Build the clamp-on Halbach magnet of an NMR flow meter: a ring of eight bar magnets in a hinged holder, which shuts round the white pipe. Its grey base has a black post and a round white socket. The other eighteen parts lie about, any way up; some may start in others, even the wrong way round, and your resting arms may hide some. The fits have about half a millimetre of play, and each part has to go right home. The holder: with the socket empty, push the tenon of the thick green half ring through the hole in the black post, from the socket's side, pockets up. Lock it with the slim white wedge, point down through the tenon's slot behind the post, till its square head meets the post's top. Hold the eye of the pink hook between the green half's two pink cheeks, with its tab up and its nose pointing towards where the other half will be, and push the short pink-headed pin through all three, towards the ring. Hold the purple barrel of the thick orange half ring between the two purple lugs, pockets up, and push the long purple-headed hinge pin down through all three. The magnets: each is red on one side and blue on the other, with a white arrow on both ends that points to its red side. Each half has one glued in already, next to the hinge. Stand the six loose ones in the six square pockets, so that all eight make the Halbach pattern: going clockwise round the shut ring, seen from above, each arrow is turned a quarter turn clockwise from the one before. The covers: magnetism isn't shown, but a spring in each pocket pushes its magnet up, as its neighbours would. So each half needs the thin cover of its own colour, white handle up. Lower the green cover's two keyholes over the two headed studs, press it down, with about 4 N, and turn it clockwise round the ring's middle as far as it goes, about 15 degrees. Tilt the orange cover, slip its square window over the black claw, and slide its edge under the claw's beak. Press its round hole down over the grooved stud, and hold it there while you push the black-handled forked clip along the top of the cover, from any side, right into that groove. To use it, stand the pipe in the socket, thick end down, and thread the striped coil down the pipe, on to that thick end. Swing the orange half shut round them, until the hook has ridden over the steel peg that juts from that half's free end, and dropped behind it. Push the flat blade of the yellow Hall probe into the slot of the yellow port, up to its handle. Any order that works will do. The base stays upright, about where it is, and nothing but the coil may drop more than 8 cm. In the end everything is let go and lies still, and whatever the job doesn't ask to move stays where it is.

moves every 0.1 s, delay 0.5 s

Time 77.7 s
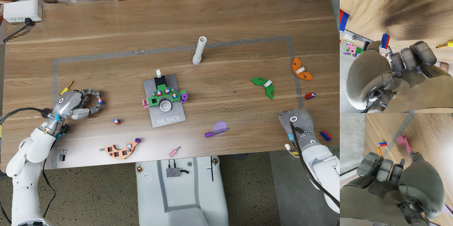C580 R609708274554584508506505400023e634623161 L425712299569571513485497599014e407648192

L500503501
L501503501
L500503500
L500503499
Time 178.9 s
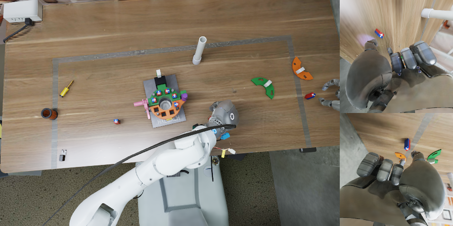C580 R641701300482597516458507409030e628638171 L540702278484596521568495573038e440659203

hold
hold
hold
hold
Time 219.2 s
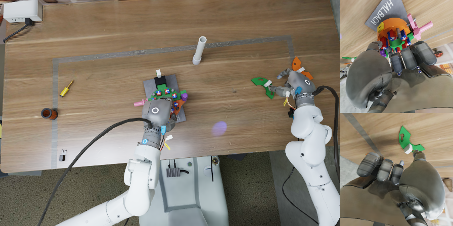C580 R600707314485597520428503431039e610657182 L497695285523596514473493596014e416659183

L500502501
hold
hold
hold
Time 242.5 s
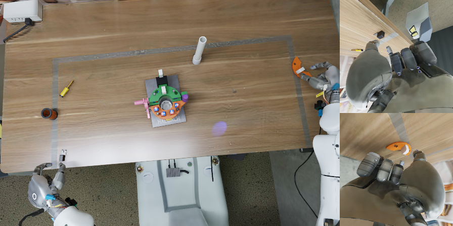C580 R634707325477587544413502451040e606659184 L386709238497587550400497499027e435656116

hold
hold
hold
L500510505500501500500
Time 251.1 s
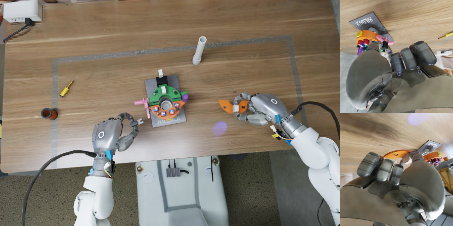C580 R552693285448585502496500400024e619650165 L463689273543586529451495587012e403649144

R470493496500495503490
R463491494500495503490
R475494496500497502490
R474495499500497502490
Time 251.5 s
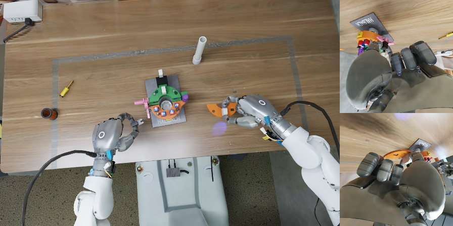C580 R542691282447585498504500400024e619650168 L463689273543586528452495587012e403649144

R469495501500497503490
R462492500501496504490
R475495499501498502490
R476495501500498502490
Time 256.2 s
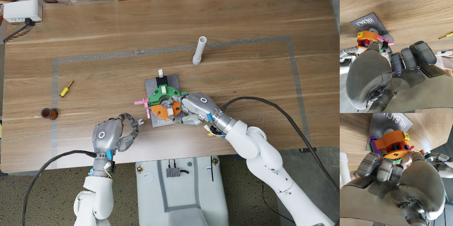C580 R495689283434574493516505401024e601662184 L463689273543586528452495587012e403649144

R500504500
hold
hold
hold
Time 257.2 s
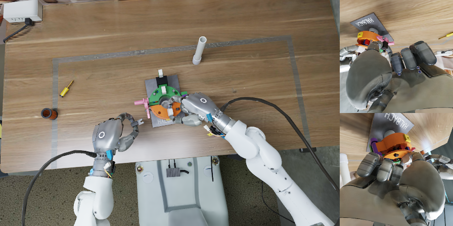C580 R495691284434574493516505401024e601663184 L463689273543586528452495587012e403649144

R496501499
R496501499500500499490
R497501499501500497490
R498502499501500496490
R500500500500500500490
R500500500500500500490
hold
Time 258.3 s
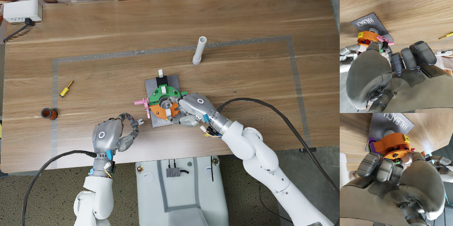C580 R494692283436576494516505401024e600663184 L463689273543586528452495587012e403649144

R500502500501500496490
R500502500501500495490
R500502500501500494490
R500503500501501494490
R499503500500501494490
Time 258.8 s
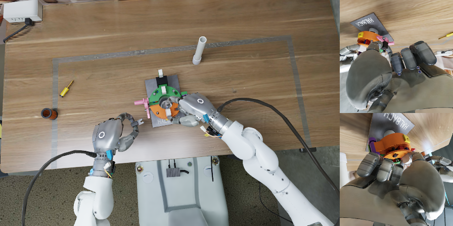C580 R494692283437577494516505401024e600663184 L463689273543586528452495587012e403649144

R500503499500500495490
R499502499501500495490
R499502499501500495490
R499503499500500494490
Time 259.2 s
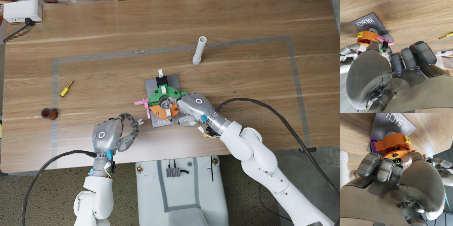C580 R493693283442582496516506401024e600663186 L463689273543586528452495587012e403649144

R500503499500500496490
hold
hold
hold
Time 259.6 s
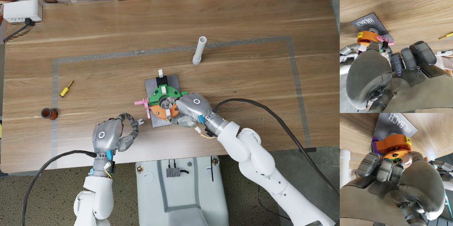C580 R493693283448585497516506401024e600663187 L463689273543586528452495587012e403649144

hold
L507505506
L513509510
L512509508
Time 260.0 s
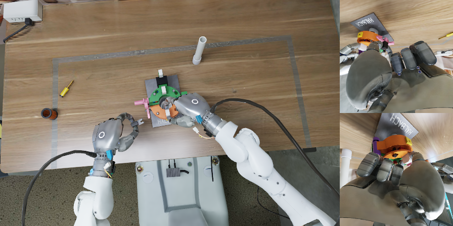C580 R493693283451587497516505401024e600663188 L463689273543586528452495587012e403650145

L511508506500499500491
L510506507
L512506506
L508505505
L506504504
L506503504
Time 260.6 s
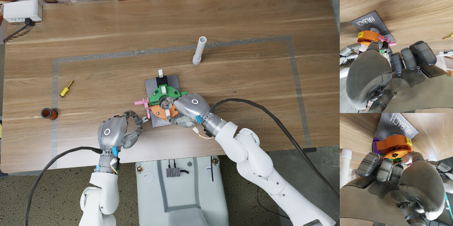C580 R493694283451587497516505401024e600663188 L467691275542586529452495587012e405652148

L507503504
L508503503
L506502503
L504501502
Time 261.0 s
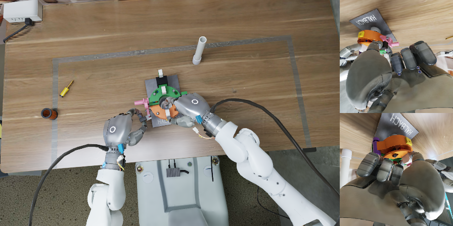C580 R493694283451587497516505401024e600663188 L471693277542586529451494587012e407655151

L501501501
hold
hold
L502502500
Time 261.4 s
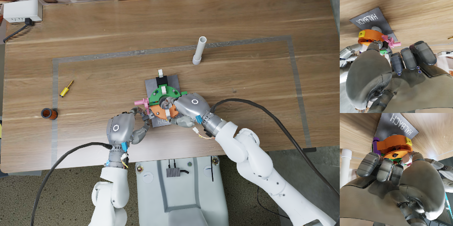C580 R493694283451587497516505401024e600663188 L473693279542586529451495587012e409657153

L503502501
L504501501
L504501502
L505501502
L506501502
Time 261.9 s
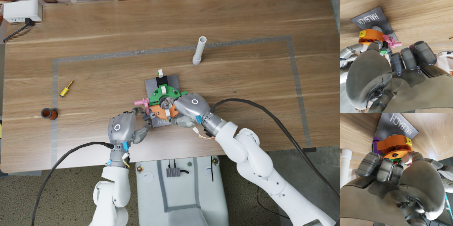C580 R493694283451587497516505401024e600663188 L474694279542586529451495587012e409657154

L506501502
L506501502
L500500500
L500500500
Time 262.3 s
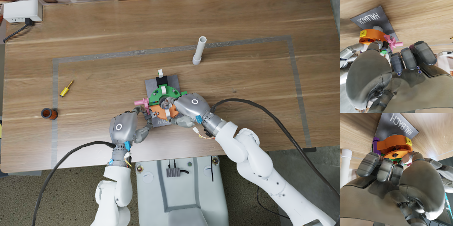C580 R493694283451587497516505401024e600663188 L475694279542586529451494587012e410658155

hold
hold
hold
hold
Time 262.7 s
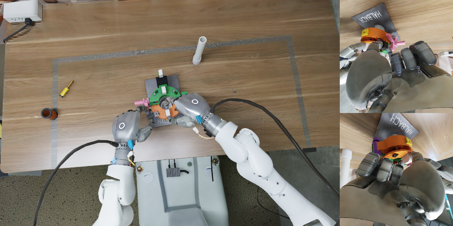C580 R493694283451587497516505401024e600663188 L477693280542586529451494587012e411659156

L501500500
L502500501
L503499501
L504499501
L503499501
L502500500
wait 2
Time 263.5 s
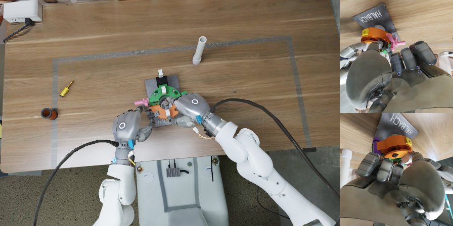C580 R493694283451587497516505401024e600663188 L477693280542586529451495587012e412659156

L502500501
L503500501
L503499501
L500500500
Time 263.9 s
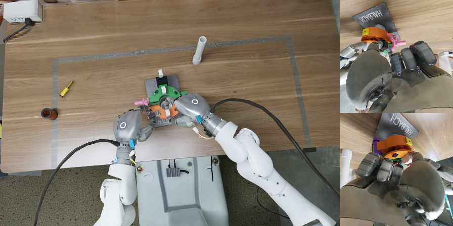C580 R493694283451587497516505401024e600663188 L478693280542586529451495587012e412660157

hold
hold
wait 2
R500500500500500500527
R501501500500500500527
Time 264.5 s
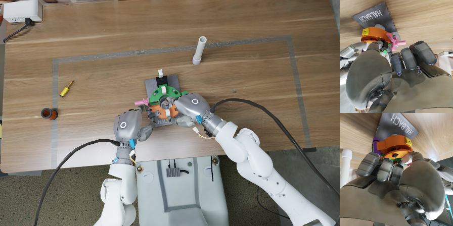C580 R493694283451587497516505401024e600663188 L478693281542586529451495587012e412660157

R500500500500500501517
R499495502
R498494503
R499493503
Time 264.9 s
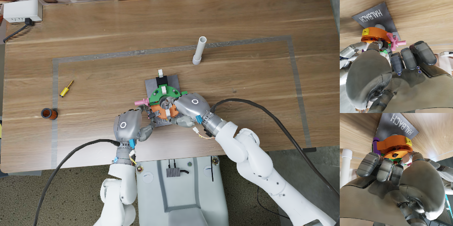C580 R493694283451587497516505401029e600663188 L478693281542586529451495587012e412660157

R499495503
R499496502
R499498501
hold
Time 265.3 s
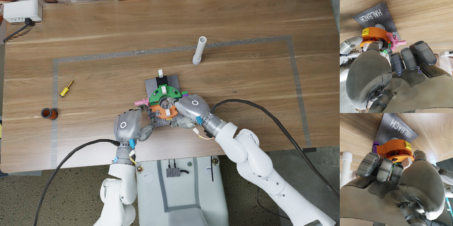C580 R494696283451587496516504401044e600663187 L478693281542586529451494587012e412660157

hold
hold
hold
L500500500500499500518
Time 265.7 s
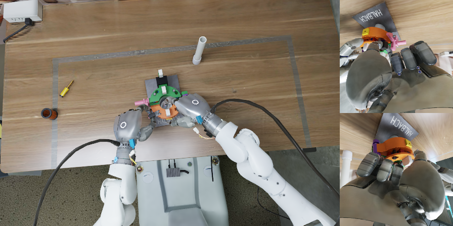C580 R494695283451587497516505401044e600663187 L478693281542586529451494587012e412660157

L501500500500499500518
L501500500500500500513
hold
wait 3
R509485501 L493486496
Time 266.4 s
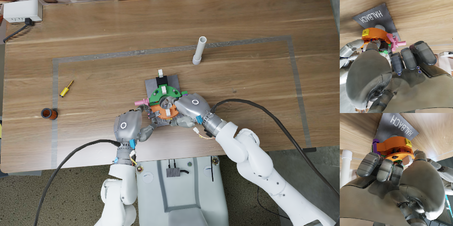C580 R494694283451587497516505401044e600663187 L478694280542586529451495587024e412660157

R517470503 L486473491
R520470517500503497500 L477475497499499499505
R517479527500505496500 L472486504498499498505
R514483532500505496500 L466492508498498499500
R510489522500503497500 L475494506
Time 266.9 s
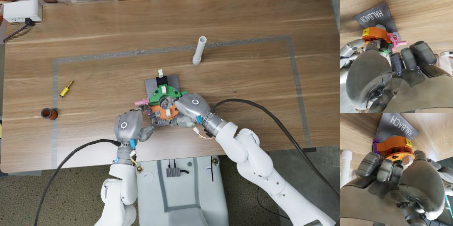C580 R494693283450587496516504401044e600662188 L478692280542586528451495587024e411659157

R510490523500504497500 L474500507498497502500
R511490527499505496500 L473506508496496502500
R513488534499506496500 L466507512496495504500
R509491524500504497500 L475504510498497503500
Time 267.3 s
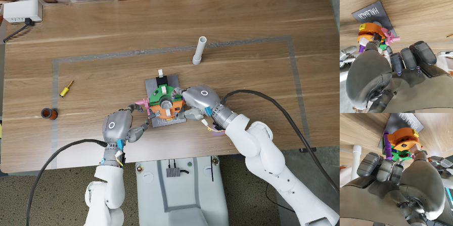C580 R501684291454589497512503401044e602660193 L469685280544586527450499587028e407655156

R509492523499504496500 L476504509498496503500
R510492526498504496500 L472507509497495504500
R512487534499505496500 L467508512496495505500
R510491525500504497500 L477506509497497503500
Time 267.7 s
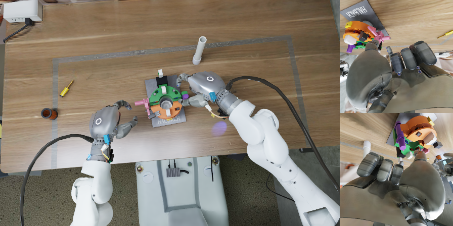C580 R505680300457590499506502400044e600658200 L460687282541588525447501585028e404653156

R509493523500504496500 L477506509498496503500
R511493526499504495500 L473508509497495504500
R513489533499505496500 L468510511496495505500
R510492524499504497500 L477507508497497504500
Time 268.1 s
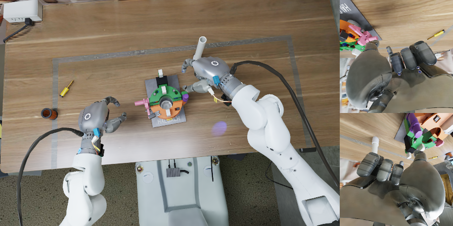C580 R509676311462592501500501400044e598656208 L449689286535591524442502581028e402652159

R511495523499503497500 L477507508497496504500
R512496527499503496500 L474509509496495504500
R515493534500504495500 L469510511496495505500
R511495524500503496500 L477507508498497504500
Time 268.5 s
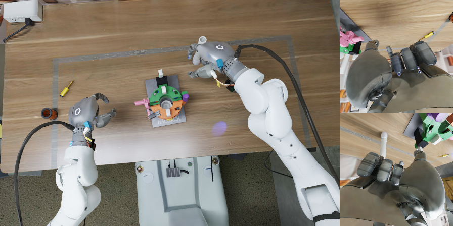C580 R515671323467594503493500400044e595651217 L438692291529593521436502577028e401650164

R513506519500498497500 L476508508497496504500
R518517520501495498500 L472510510496495505500
R525522525501495497500 L466510513496494506500
R518514516500498498500 L466511512495495505500
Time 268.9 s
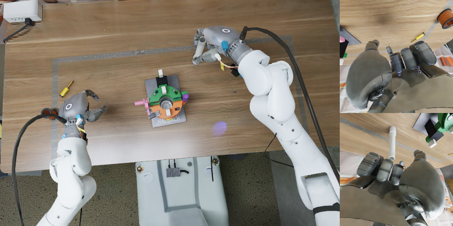C580 R520668334471596504488500401044e594646224 L428695294522596519432502573028e400648168

R508504506 L465512511495495505500
L465511512496494506500
L466511512496494506500
L468512512495494505500
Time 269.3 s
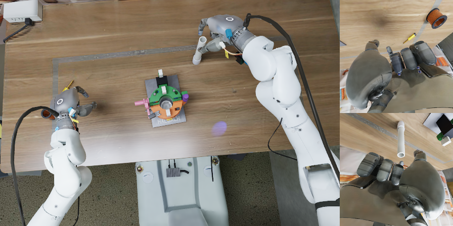C580 R525672342474597504494502400044e593643228 L417698298515598516427500568029e399647174

L470511511495495504500
L481507508497497503500
L485506506498498503500
L486507506498498502500
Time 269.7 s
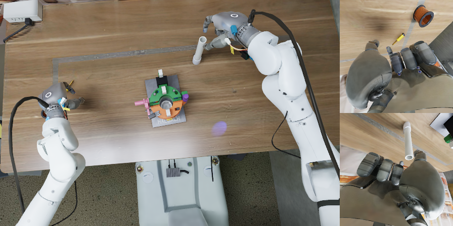C580 R527673344475597503494502400044e594641229 L403702303506599511422498562029e399645180

L486507505498498502500
L488505504498498502500
L491504504498498502500
L493504503
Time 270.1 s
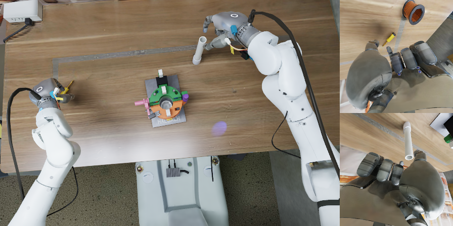C580 R527673344475597503494502400044e594641229 L393705307501600507419497558029e401644186

L495503503499499501500
L494504502
L495503503499499501500
L494503502
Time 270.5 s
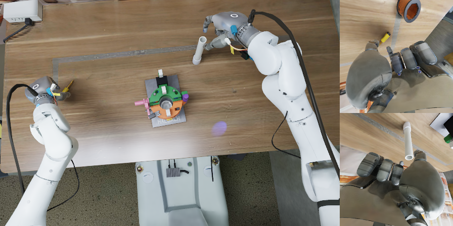C580 R527673344475597503494502400044e594641229 L388707309498600504417496555029e402644189

L498502502
L500502500
hold
hold
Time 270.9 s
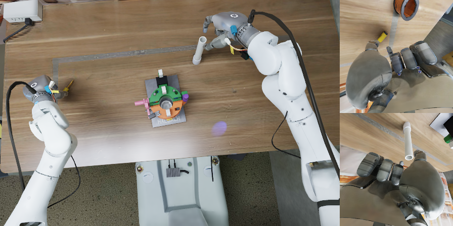C580 R527673344475597503494502400044e594641229 L385708310497600503416496554029e402644191

hold
hold
hold
hold
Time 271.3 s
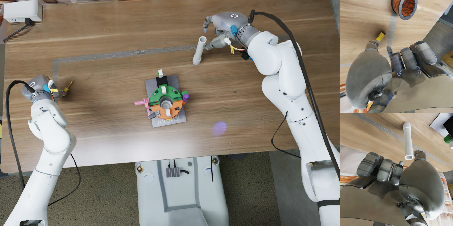C580 R527673344475597503494502400044e594642228 L385708310496600503416495554029e403644192

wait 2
R498511500500499500500
R497519500
R497521499500499500500
R497518499
R497514500
R498513500
R499511500499500499500
R499509500
R498508500
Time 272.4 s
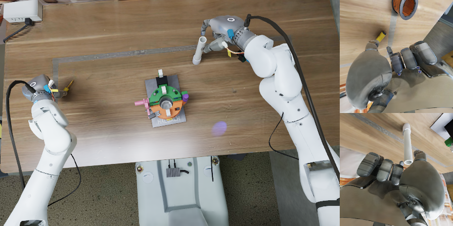C580 R526679344475597503496502400044e593643228 L385708310496600503416495554029e403644192

R498508501
R498508501
R499506500
R500503500500500500463
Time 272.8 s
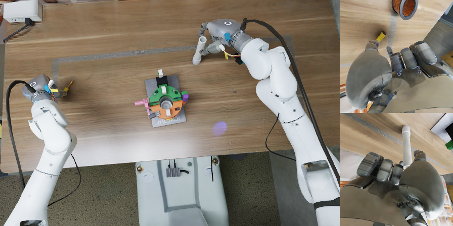C580 R525684344475597502496501400044e592644228 L385708310496600503416495554029e403644192

R501502501501500500463
R501501501501500500486
R501501500500500500489
R501501500500500500489
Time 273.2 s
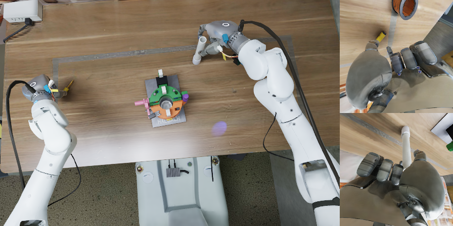C580 R525686344475597502496501400044e591644228 L385708310496600503416495554029e403644192

R501501500500500500489
hold
hold
hold
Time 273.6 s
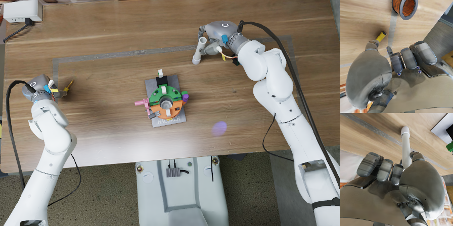C580 R524686344475597503496502400024e591644227 L385708310496600503416495554029e403644192

hold
R498488497
R496474494500499500490
R485460483502494499490
R475453474504491499490
R469453468504489499490
R469456466503489499490
R471457466503490499490
R470454466504490499490
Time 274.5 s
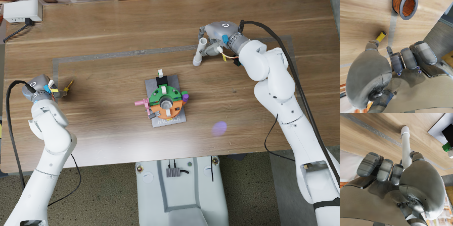C580 R523680340477597501499501400024e593644227 L385708310496600503416495554029e403644192

R470456464504490499490
R470459462503490499490
R473469464501492500490
R476476468501494502490
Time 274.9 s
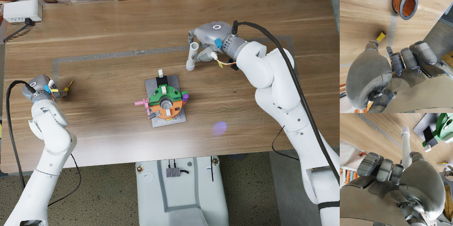C580 R512664327479598501513504401024e595642227 L385708310496600503416495554029e403644192

R479481470500495502490e503493504
R486488480500497501490e506490505
R488494481500498501490
R486497477499499502490
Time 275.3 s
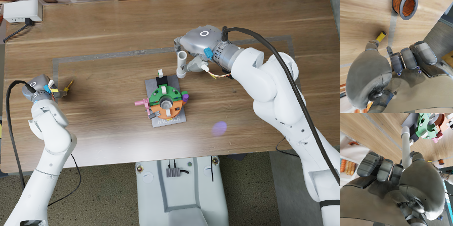C580 R502650313480598501525506403024e595640229 L385708310496600503416495554029e403644192

R485499474498499503490
R488499478499499503490
R491499484e505496500
R493502489499499501490e507494501
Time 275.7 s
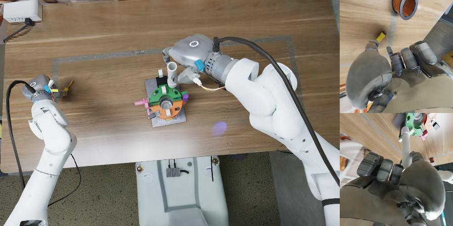C580 R496646305479598499528506404024e595639230 L385708310496600503416495554029e403644192

R496504494
R496505496
R497506496
R497506496
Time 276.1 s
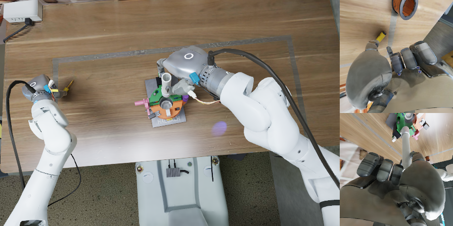C580 R492647296475597497528504404024e595641228 L385708310496600503416495554029e403644192

R497505496
R497504496e504498499
R498501497e504497500
R498499498
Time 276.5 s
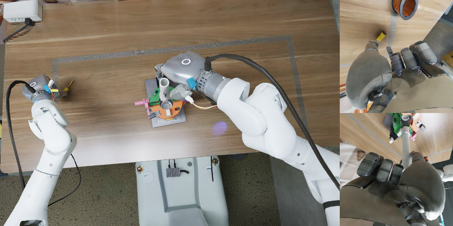C580 R491649295475597496529503404024e597640228 L385708310496600503416495554029e403644192

R498496499
R498496500
R498496500
R498497500
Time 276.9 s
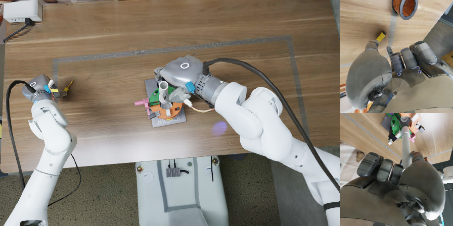C580 R490652294475597496529503404024e598641227 L385708310496600503416495554029e403644192

R498498499
R499498499
hold
hold
hold
